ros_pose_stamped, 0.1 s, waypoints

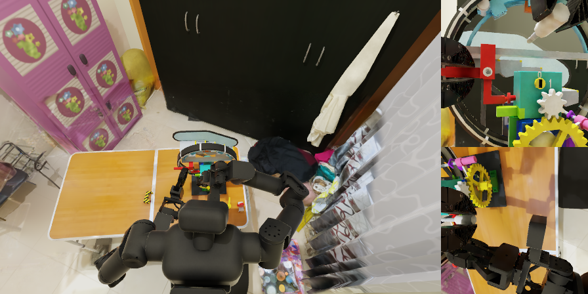R 340 43 373, 17 39 -91, -6 92 38, 14. L 435 140 322, 97 -22 0, 0 1 -100, 16. Camera -142 -42 1521, 52 -1 -85, 2 -100 2
right_pose: {position: {x: 0.3397, y: 0.0428, z: 0.3734}, orientation: {x: -0.013, y: 0.976, z: 0.196, w: 0.091}}
right_gripper: {position: 0.0136}
left_pose: {position: {x: 0.4349, y: 0.1399, z: 0.3224}, orientation: {x: -0.439, y: 0.554, z: -0.552, w: 0.442}}
left_gripper: {position: 0.0158}

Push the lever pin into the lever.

right_pose: {position: {x: 0.3400, y: 0.0463, z: 0.3706}, orientation: {x: -0.014, y: 0.976, z: 0.197, w: 0.091}}
right_gripper: {position: 0.0000}
left_pose: {position: {x: 0.4350, y: 0.1396, z: 0.3238}, orientation: {x: -0.437, y: 0.553, z: -0.554, w: 0.443}}
left_gripper: {position: 0.0000}
